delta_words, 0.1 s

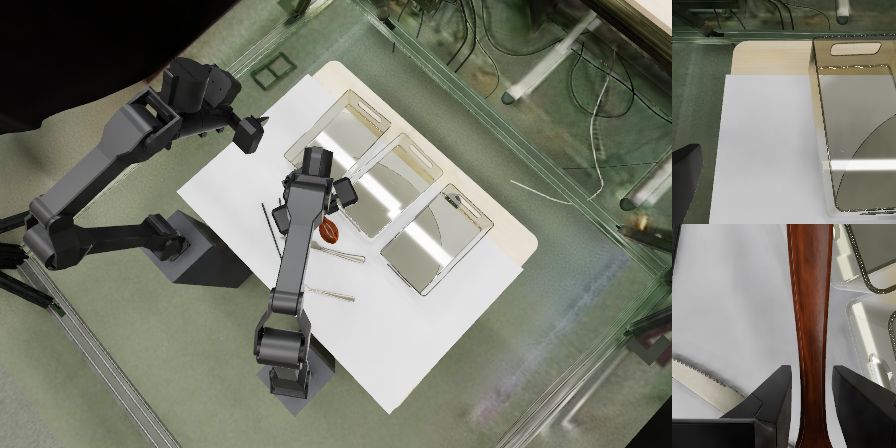R -44 870 205, 1 99 16, 91 -7 40, 14. L -177 705 383, 53 66 53, 71 0 -71, 86. Camera 983, 0 98 19, 100 0 0

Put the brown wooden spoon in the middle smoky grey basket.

R right 36 up 2 away 15 tipaway 1 cw 10 tipleft 1 close 14
